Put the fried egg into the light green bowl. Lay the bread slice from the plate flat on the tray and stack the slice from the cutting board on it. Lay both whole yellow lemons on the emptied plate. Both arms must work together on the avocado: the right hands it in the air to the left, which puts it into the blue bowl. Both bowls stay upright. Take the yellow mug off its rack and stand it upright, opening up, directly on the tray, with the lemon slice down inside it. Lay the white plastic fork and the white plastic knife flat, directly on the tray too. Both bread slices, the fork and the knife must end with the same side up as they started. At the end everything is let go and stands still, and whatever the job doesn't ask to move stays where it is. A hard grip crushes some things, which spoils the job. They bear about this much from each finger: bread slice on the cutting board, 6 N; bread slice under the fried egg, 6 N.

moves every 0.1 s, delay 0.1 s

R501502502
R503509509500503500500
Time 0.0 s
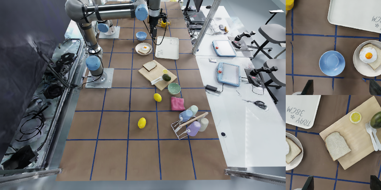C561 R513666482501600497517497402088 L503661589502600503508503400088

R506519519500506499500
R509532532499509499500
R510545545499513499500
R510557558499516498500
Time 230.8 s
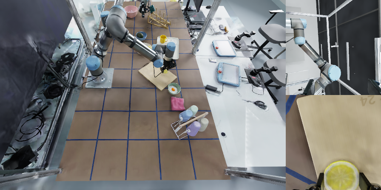C561 R552749461500600500415500448058 L493678615511458410495409542084

R500494500500500500460
R500488500
R500482500
R500479500
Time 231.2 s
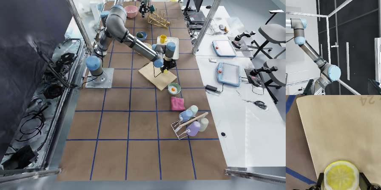C561 R552748461500600500415500448058 L493678615511458410495409542084

R500482500
R500487500
R500491500
R501494500
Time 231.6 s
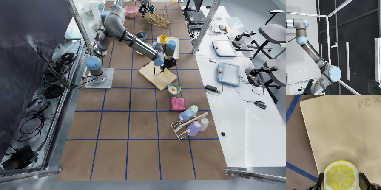C561 R552745461500600500415500448058 L493678615511458410495409542084

R501496500
R501498500
hold
hold
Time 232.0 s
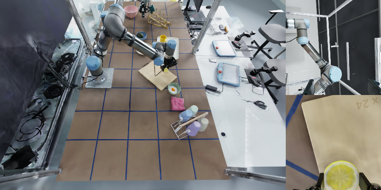C561 R552743461500600500415500448058 L493678615511458410495409542084

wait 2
R497498503502500501490
R491489511506502503490
R480475523513504505490
R468456537521507508490
R456436551529511511490
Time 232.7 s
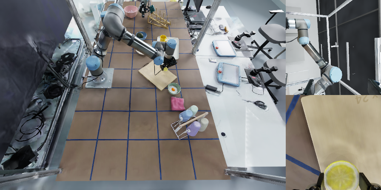C561 R550741464498600505414501449058 L493678615511458410495409542084

R446418562535514514490
R439403570539517516490
R452421555531514513490
R452413555531515513490
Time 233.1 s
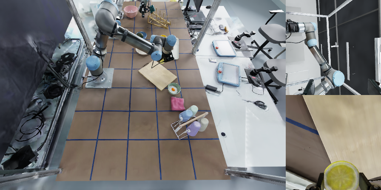C561 R538723478490594531409504459058 L493678615511458410495409542084

R455410553531515513490
R456407552531516513490
R461412546528515512490
R470429535522512510490
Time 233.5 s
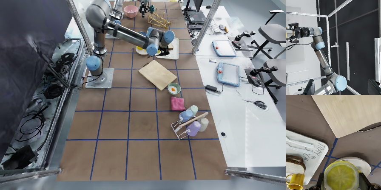C561 R527702491486582556404503471058 L493678615511458410495409542084

R480452523515509507490
R488472513509505504490
R494486506505503502490
R497494503502502501490
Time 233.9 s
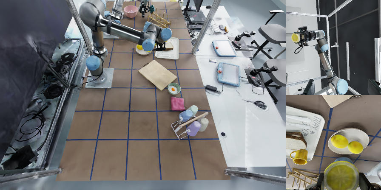C561 R522688497486572568402500479058 L493678615511458410495409542084

R498498501
hold
hold
hold
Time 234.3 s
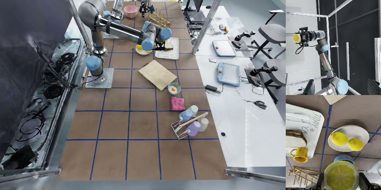C561 R521687498486571569402500480058 L493678615511458410495409542084

L499501494503502496500
L499504478511506486500
L499507456521513470500
L501509433531520451500
L506507416537526433500
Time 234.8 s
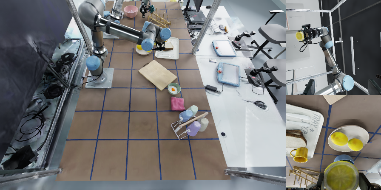C561 R521687498486571569402500481058 L493679610502465407488407535084

L513499405539532419500
L520486400536535411500
L525472401530536411500
L526462409523533419500
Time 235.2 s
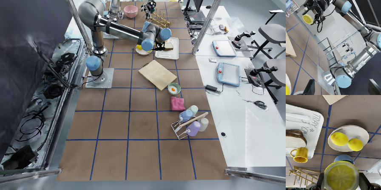C561 R521687498486571569402500481058 L495680591473500404446417515084

L521461428515527437500
L514469450509519458500
L508479470505511475500
L504488484502506487500
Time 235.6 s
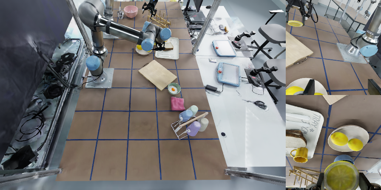C561 R521687498486571569402500481058 L501672570461541418411462523084

L502494493501503493500
L501497497500501497500
L501498499
hold
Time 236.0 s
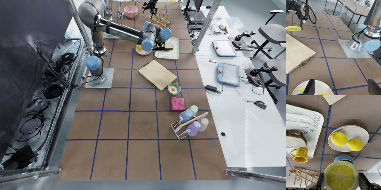C561 R521687498486571569402500481058 L501670568462545419409469526084

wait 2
L501501499500501498500
L503504496501502496500
L505510492502504491500
L509516486502507486500
L512522479503509480500
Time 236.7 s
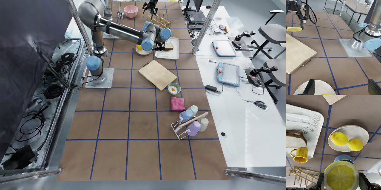C561 R521687498486571569402500481058 L502670567462546420408471527084

L516526473503512474500
L520528466504515469500
L523529460503517464500
L526527453503519461500
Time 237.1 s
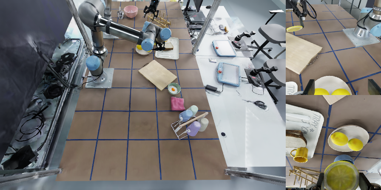C561 R521687498486571569402500481058 L506676561465556425407490535084

L527524447502520458500
L528519442502521455500
L527513437501521454500
L524507433500522453500
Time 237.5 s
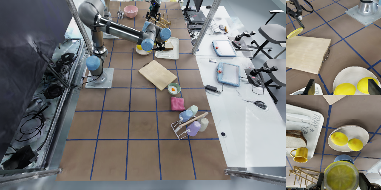C561 R521687498486571569402500481058 L513682549475569432416519550084

L521500430499522453500
L516494429498521454500
L512488430498520456500
L507483432497519459500
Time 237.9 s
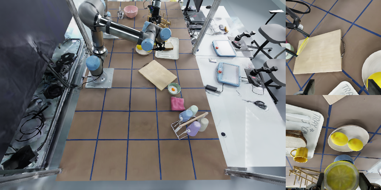C561 R521687498486571569402500481058 L519683533492575435439548563084

L502480437497517462500
L499479443496516466500
L496480451497513471500
L495483460497511477500
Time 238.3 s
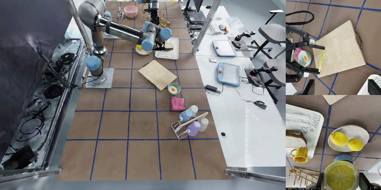C561 R521687498486571569402500481058 L520678517506574433468565569084

L495487471498508483500
L496492481498505489500
L498496490499503494500
L499498495499501497500
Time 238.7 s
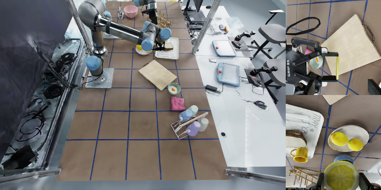C561 R521687498486571569402500481058 L519675510513571431483570570084

L499500498
hold
hold
L500505496500500500460
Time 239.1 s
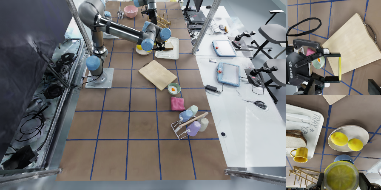C561 R521687498486571569402500481058 L519674508514571431486571569084

L501508492500500500460
L501512490500500500460
L502515489
L502515489501500500460
